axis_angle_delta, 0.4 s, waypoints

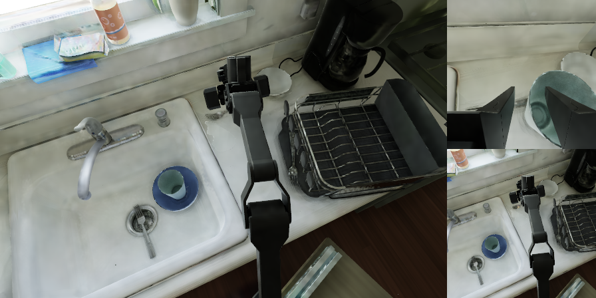R 522 -392 140, 59 -49 -64, -53 -84 14, 33. Camera 150 -1 750, 34 -32 -88, -68 -73 0

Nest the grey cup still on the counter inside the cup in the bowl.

position: 0.2 -0.1 -1.2; rotation: 0.60 0.75 -0.27 0.7; gripper: 0.0
